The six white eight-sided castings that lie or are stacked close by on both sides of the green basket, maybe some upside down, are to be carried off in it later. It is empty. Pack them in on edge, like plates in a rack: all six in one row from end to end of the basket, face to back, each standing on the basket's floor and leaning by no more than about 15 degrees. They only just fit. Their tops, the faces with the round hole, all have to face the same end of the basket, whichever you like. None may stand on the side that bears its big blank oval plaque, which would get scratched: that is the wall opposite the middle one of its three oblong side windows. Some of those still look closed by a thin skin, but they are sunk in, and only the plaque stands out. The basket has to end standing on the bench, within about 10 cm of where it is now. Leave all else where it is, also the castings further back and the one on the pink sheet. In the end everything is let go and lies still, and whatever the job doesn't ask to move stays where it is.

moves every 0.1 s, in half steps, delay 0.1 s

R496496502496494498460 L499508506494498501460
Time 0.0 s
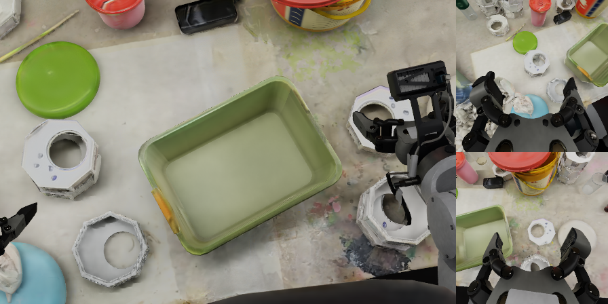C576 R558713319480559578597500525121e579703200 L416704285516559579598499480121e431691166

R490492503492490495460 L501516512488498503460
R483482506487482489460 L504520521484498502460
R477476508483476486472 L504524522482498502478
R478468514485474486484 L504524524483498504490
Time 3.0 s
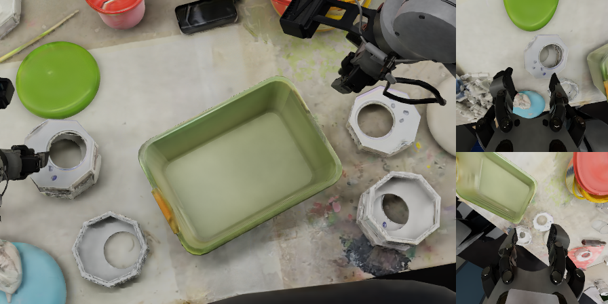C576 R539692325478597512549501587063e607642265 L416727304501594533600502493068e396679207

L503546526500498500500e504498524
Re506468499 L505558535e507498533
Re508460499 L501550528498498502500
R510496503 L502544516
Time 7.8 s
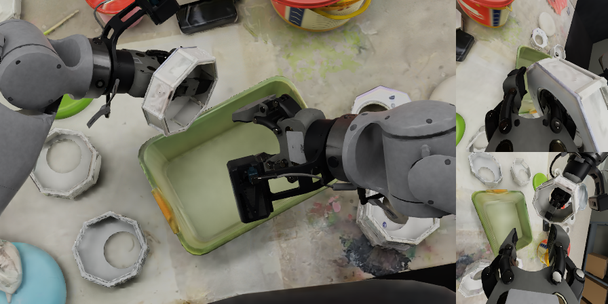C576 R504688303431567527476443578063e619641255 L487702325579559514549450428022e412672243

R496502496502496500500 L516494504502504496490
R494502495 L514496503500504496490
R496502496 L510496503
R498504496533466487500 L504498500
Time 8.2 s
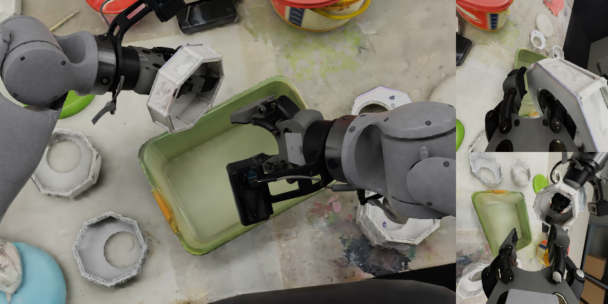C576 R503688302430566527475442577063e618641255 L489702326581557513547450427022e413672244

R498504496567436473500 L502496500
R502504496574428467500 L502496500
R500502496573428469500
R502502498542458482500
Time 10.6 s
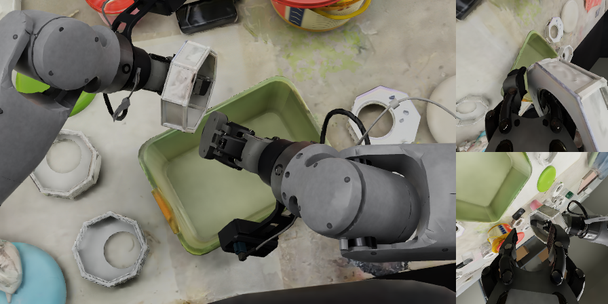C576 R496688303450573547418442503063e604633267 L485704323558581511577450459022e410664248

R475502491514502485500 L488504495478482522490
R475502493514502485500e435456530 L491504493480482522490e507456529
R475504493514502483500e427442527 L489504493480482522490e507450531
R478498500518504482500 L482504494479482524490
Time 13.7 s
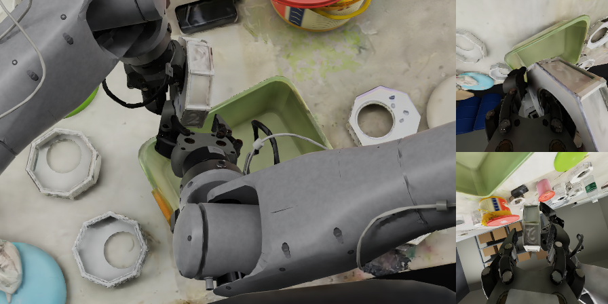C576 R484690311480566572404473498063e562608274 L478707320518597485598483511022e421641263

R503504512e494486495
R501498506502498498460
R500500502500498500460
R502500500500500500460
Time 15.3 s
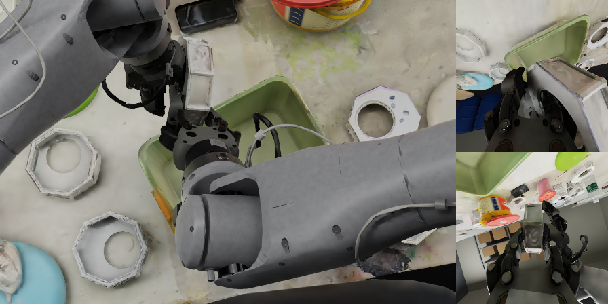C576 R485691313480566572404473498038e562607273 L478707320518597485598483511028e421641263

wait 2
L498502500501498494505
L496502498501498488505
L496504498502496478513
L500504500503494470510e456512477
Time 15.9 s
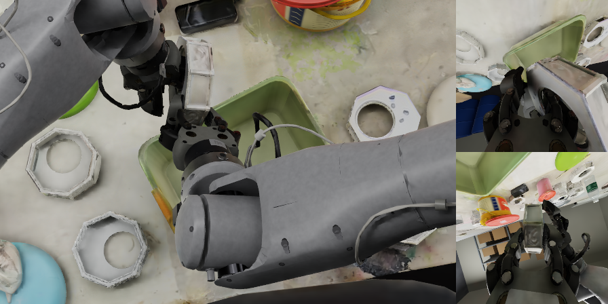C576 R485690313480566572404473498038e562607273 L479706320527595487596474511036e417643261

L500506500501494466512e454516473
L498506500503494466507
L502504498504492464508
L504502498502492464505
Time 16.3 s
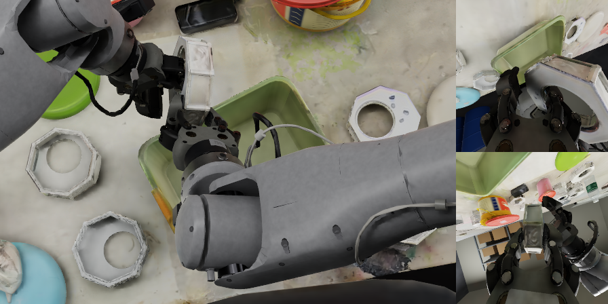C576 R484691313480566572404473498038e562607273 L479706320549587490587453514048e410647256

L500498500501494470505
L494496499501496474500
L492494501502496478500
L494500501501496490500
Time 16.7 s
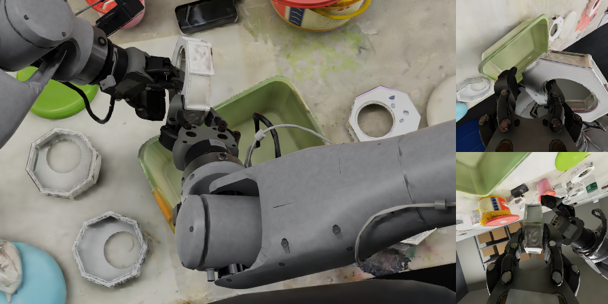C576 R484691312480566572404473498038e562607273 L479704320568573494573433515053e406652251

L496504500e494494497
Le498492502
L496504500
hold
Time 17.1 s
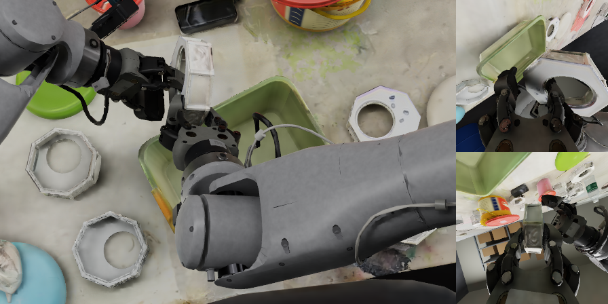C576 R484691312480566572404473498038e562607273 L479704320569572494572433516053e404652250

L498504500
hold
L486488501
L472474501
L455458504500500500480
L445452505502498502480
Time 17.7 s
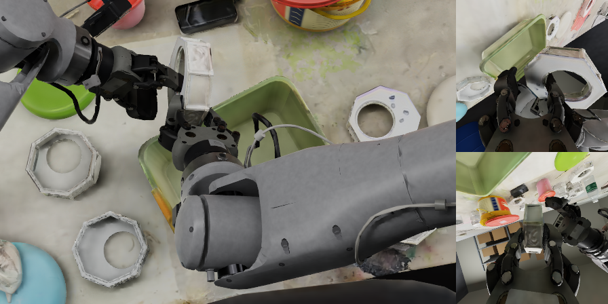C576 R484691312480567572404473498038e562608274 L474700320569572493572433516047e402650249

R500500502490532535490 L444480498507500509488
R500500502481564568490 L445508490511504513500
R500504500476572580490 L447524485510506517500
R500504498476572582490 L447528485510504517500
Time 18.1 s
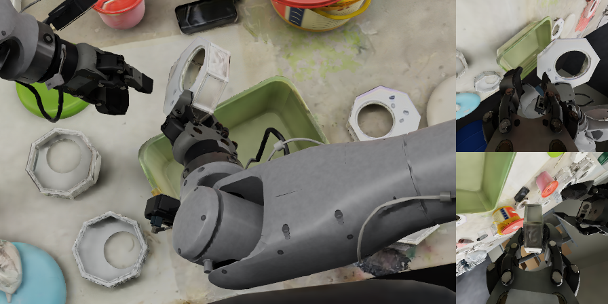C576 R485691313480566572421445528038e565614275 L464698319563577497577437511035e397647246

R502504498474572582490 L449530485512506517500
R500504496474572580490 L447532485512506517500e472482475
R500504498476572580490e516558502 L449530483510506517500e472482475
R498506498476572580490e514552499 L447528483510504517500
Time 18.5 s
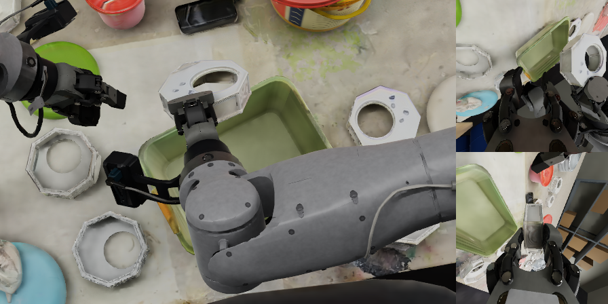C576 R487692312479566572490425565038e571629278 L454705316553585502585447503035e391645241

R508506501481544548490 L449528485513504515500
R518510500486520519490 L449530483510506517500
R534512503486518517490 L449532483510506517500
R544516504482524520490e545508492 L453530483511504515500
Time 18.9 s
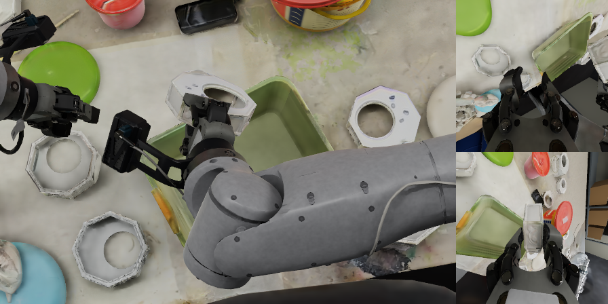C576 R490695311480569569535439571038e577636277 L442711313541591509591460495035e386643234

R550520507480526522490e551510489 L451534483510504517500
R549514509482526520490 L451534483510506517500
R552516507480526522490 L454534481510506517500
R550518507480526522490 L451534483510504517500
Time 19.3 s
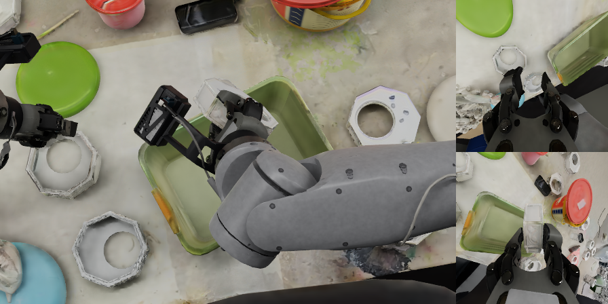C576 R499699311481575563554454571038e585639275 L433717311531594515595470489035e383642229

R551518509480526522490 L455536483511506515500
R550518507480526522490 L455538483511506515500
R552518507480528522490 L456542481510504517500
R548518507482526520490 L460540482508504517500
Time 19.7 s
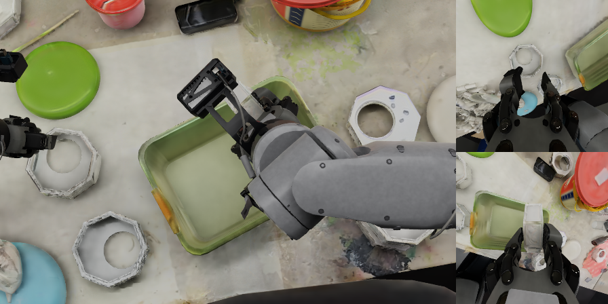C576 R508703312480582554572475565038e596646270 L423724308520595522597484484035e381642224

R529510507491516513490 L477526488505504509500
R526508505491514511490 L481522490505502507500e497510486
R526508503489514513490 L477524492505502509500e498512484
R527508507491514511490 L479524490505502509500
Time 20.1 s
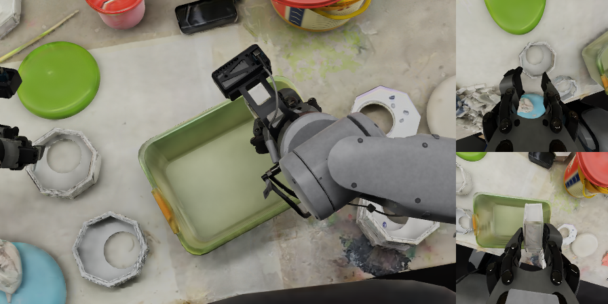C576 R514706312478584549581489557038e602651266 L418730306513595527598492481035e379642221

R521506506493512509490e516526482 L484516494505502507500
R516504506495508506490e510524485 L489514493504502504500
R512504501496506504490 L488514495502502504500
R508502503498506504490 L490512495502500504500
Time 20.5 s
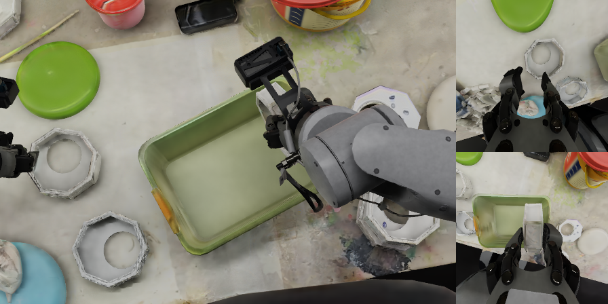C576 R518707312477586546586496552038e606654262 L414733305509595530598498479035e379643219

R508500503498504504490 L490510497502500504500
R506500503498504504490 L490510495
R508500505498504504490 L492510495502502502500
R506500505498504504490 L490508495502502504500
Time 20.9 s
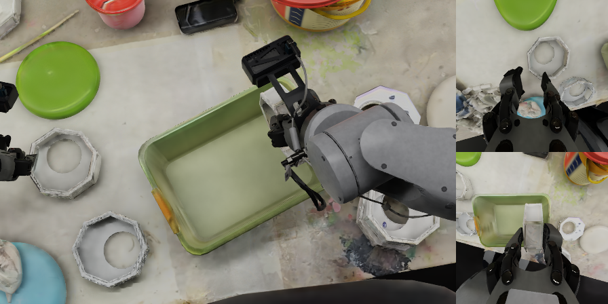C576 R519708312476586544587499549038e607655261 L413735305507595531598500479035e379643218

R504500504 L496506496
R502498504
R502498502
R500496504
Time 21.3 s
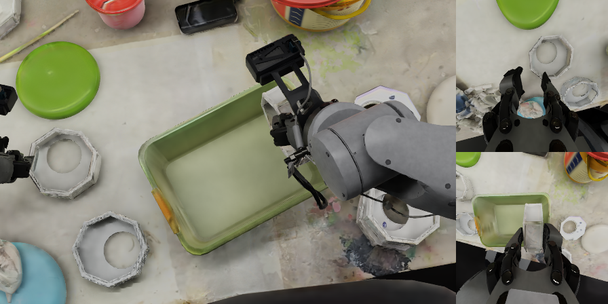C576 R520708312476587544588500548038e607656260 L412736304506595532598502478035e379644218

R500496502
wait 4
R500518500 L499514506500496500500
R500538502 L501526512500494500500
R500562498500498496490 L502548518500492498500
R500574496 L504562524500490498500
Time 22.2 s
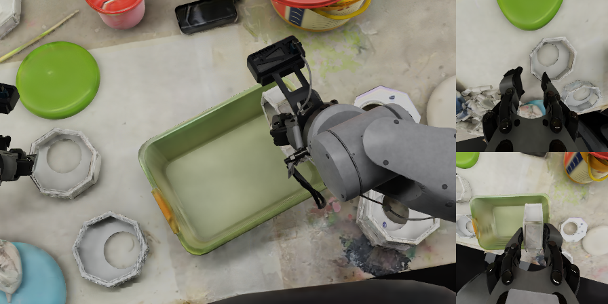C576 R520712314476586545588500548038e607658259 L412740306504595532598502481035e380646220

R499560494e491538487 L502550516500492500500
R501560494e490542483 L503538508
R496568496500498498490 L499536506
R499554494 L500528500
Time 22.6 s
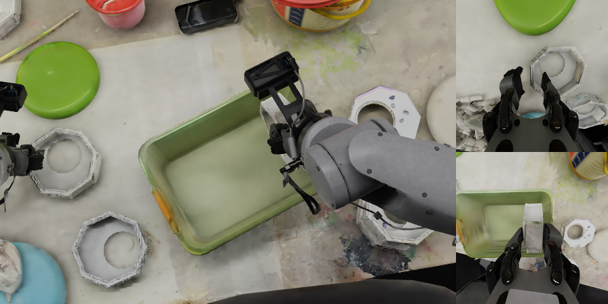C576 R520726314476585546587498549038e605665257 L412750310503594533599502485035e384651225

R501538494 L502522498
R500532500 L502522502
R506530501 L502516500
R508522501e499518488 L500506500
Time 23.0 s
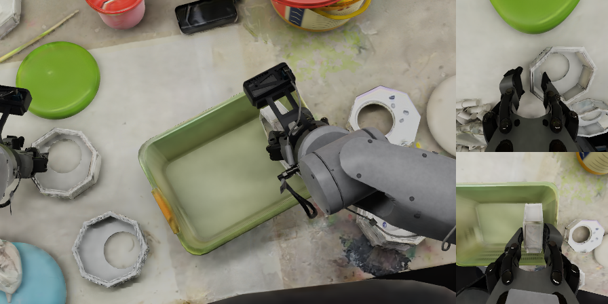C576 R520732314477586546587497549038e605668255 L412754310503595533599502485035e385653226

R512512503e501516486
R514508501
R510504503498502500514 L502500500500498500466
R504502500498502500506 L502500500500498500466
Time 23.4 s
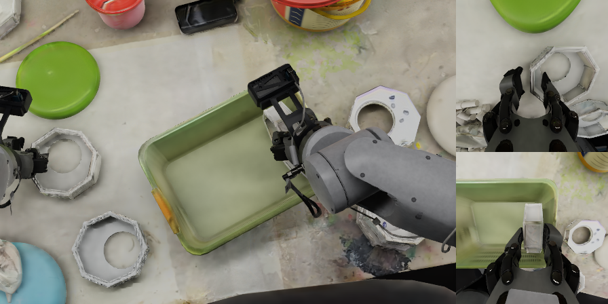C576 R522733315477586546587497549038e605670254 L412755310503595533599502486021e385653226

L502500500500500498479
R500502496 L502500500500500498488
L500500500500500500488
L500500500500500500488
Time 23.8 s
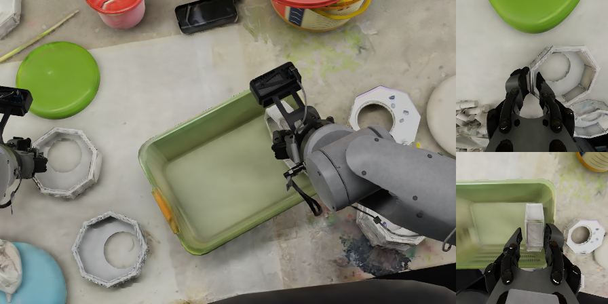C576 R523733315477586545587498549044e605669254 L412755310503594533599501486013e384653225

hold
R500488498 L500478500
R500472500 L500454500
R498450504501502506518 L511418507503498488490
R495438506501504510518 L521396512506494479490e476474463
R495434506500506520512 L527386515509494475490e476474459
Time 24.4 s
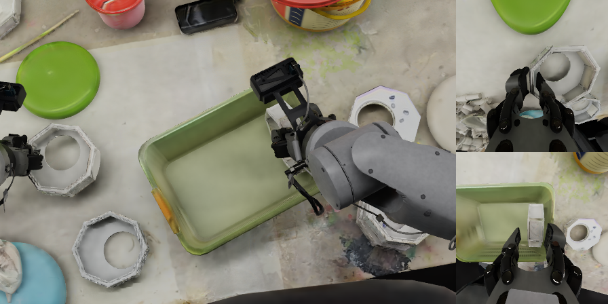C576 R522727314475586545588500548054e606668254 L414744309508594533599496487013e382649223

R491430507499510528500e519512474 L535386512509494471490
R491432509499512530500e515520471 L555400516507494469490
R483436506497512532500 L570410521509494467490
R485448509497510526500 L576438520507496473490
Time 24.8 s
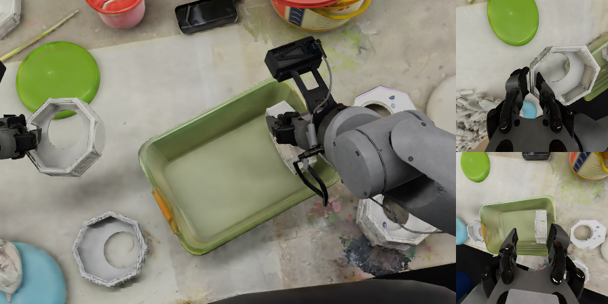C576 R518711315460579546589521541062e609670250 L426720312529587539596472492013e379645217

R485458509498508520500 L567462517506496479490
R485462509498506520500 L571472515506496479490
R487474505501504514500 L547480511503498486490
R487476507501506512500 L547486511503500488490e509524507
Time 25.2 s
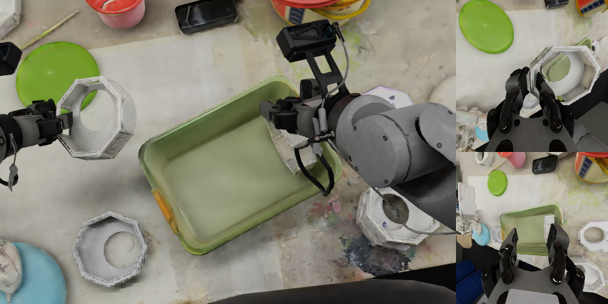C576 R516704317452574547587533537062e609672248 L438714315540581543591459493013e380647218

R479470506498506518500 L561486514504498484490e513532509
R475462510498506520500e483526492 L577486514504498480490
R483476506499504512500e484522494 L549488511503498486490
R481478504499504514500 L549488511503498488490
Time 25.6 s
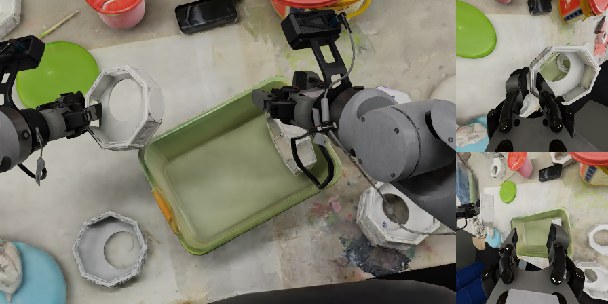C576 R511698318446569548584543533062e607675247 L449712318547576545586450494013e382651220

R479472508498506518500 L561486516504496484490
R475466510498508520500 L579484514504498480490
R483478506499506512500 L549490509503498488490
R483478506499504512500 L547490509503500488490
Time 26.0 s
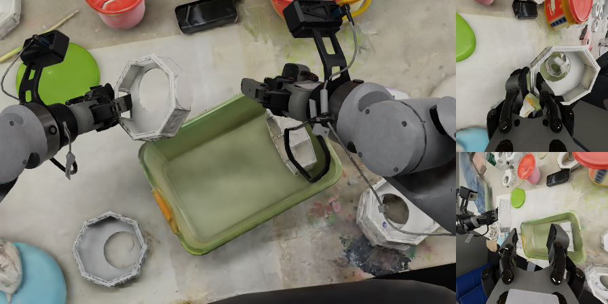C576 R508693319441564549580552529062e604678247 L459710320553570548582442495013e384655223

R481474508498504516500 L551488513503498486490
R481474508498506516500 L555488512504498484490e521534510
R485480507499506512500 L543490510503498488490e519530506
R487484505499504510500 L533492509503498490490
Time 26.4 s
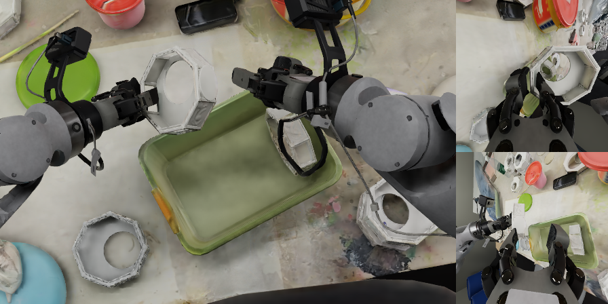C576 R504688320436558551576560526062e601680247 L469708322558564550576435495013e388660225

R489486505499502508500e481518494 L525492509503498492490
R491490505499502506500e481516494 L521494506
R492492503499502506500 L518494506500500496490
R494494501 L516494506500500496490
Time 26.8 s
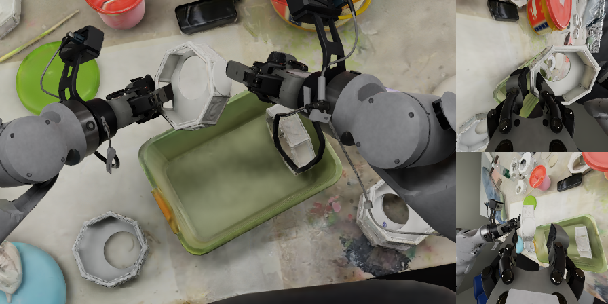C576 R502685321434555552573564524062e598683246 L474708323560561551573432495013e390663226

R496494504500502504500 L514494505502500496490
R496492504 L514492505502500496490
R496494504500502504500 L512494505502498496490
R496494504 L512494505
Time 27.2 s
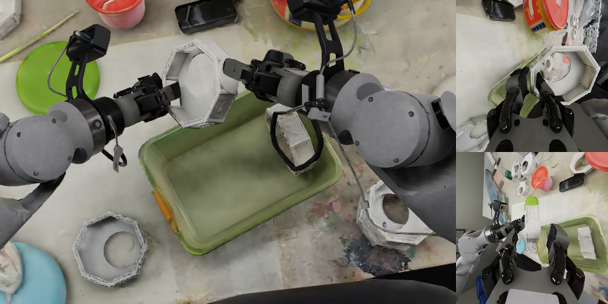C576 R501684321433553552571566524062e597683246 L477707324561560552572430495013e391664227

R498496502 L508496501
L506496501
L502496502
L502496502
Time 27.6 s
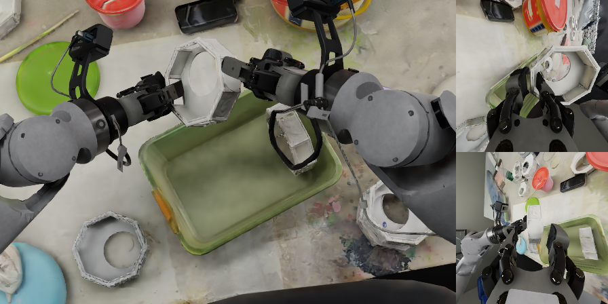C576 R501684321433553552571566523062e596684246 L477707324561559552571430495013e392664227

L502496502
L502496502
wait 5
R492510501
R483520504
R476530502500498502500
R472534501
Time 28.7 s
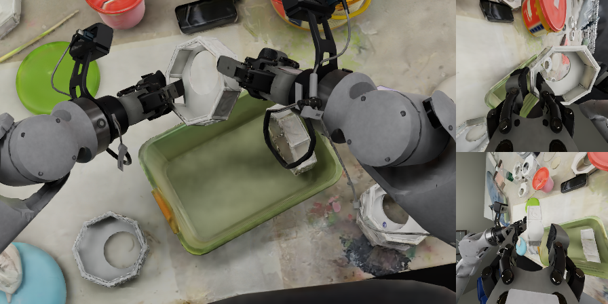C576 R498686322433552553570567524062e595685246 L478707324562559552571430495013e392664227

R474534501
R476528502
R486516501498500500460
R494508497498500500460e490508495
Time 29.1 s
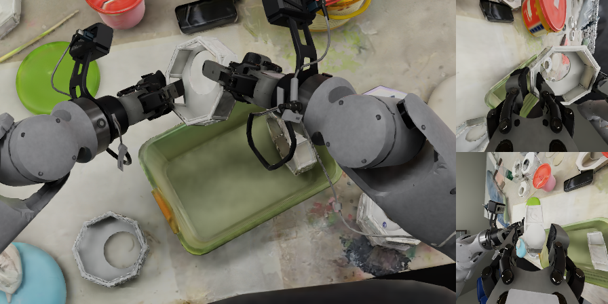C576 R494691323432552552570567523050e592687246 L478707324562559552571430495013e392664227

R500504498500500500460
R498502498500498502463
R498502498500498500463
R498502498500500500463
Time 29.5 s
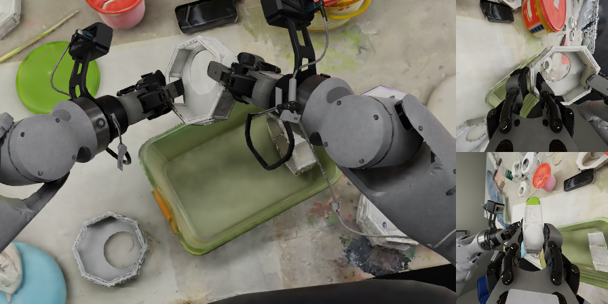C576 R494691323432552552570568523038e591688245 L477706325561559552571430495013e392664227

L500500498500500498518
L500500498500500498518
L500502500500500500514
hold
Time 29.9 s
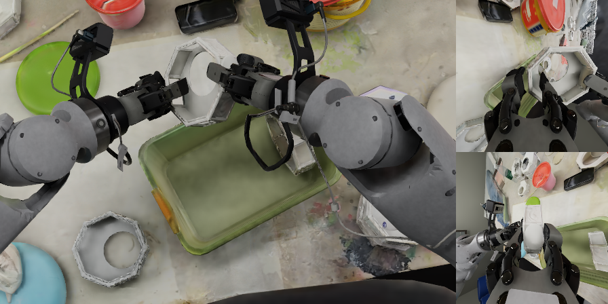C576 R494692323432552552570568523038e591688245 L478706324562558552571429495029e391664227

hold
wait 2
L482486494
L467468489
R504502496501498494490 L452478473499504508500
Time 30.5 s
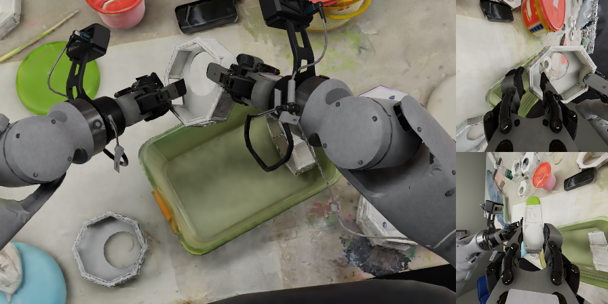C576 R493692323432552552570567523038e591687245 L476705323562559552571430495029e390663226

R509504493501496490490 L450498455498508516500
R511506493501496488490 L454506453498508518500
R515508493502494484490 L459516450498510520500
R517510490502492480490 L461526444498510522500
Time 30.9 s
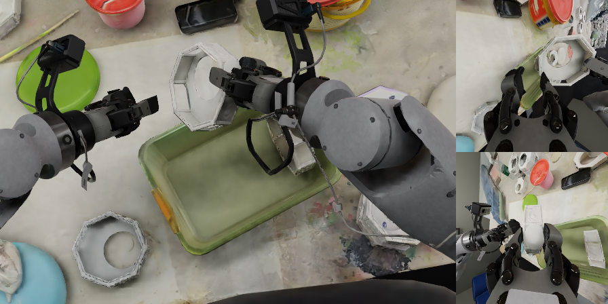C576 R495693321435556550574563526038e592686247 L466704315558565549578437492029e384656220

R521512488502494476490 L462528442498510522505
R515508491502496484490e505490509 L474520459499508514500
R513506493504494484490e503492506 L474520459498508516500
R515510487502492482490 L467524448498510520500
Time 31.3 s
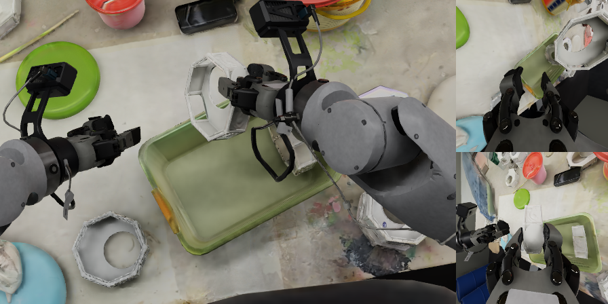C576 R499695319441565548581550531038e595681250 L459709305550574544585450486034e379650214

R520510486502492478490 L462528442496510522500
R517506494502496484490 L474520461496508516500e492490477
R515506493502496484490 L474522459498508516500e492490477
R519512490502494480490 L467526452498510520500
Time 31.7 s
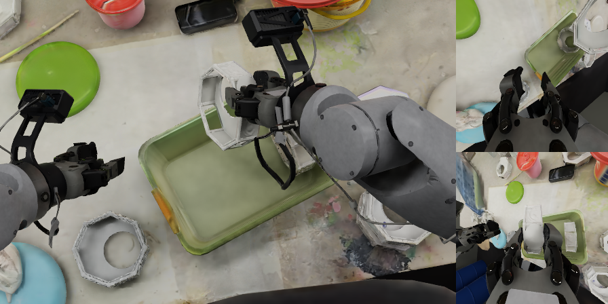C576 R502697316448571546585540535038e597678252 L452714296543581540590462481034e377646209

R519512488504492476490e503486512 L462532442496510522500
R515506493504496484490e497496506 L478520462499506514500
R509506489501494486490 L478524462499508514500
R515510487500492480490 L468530455498510520500
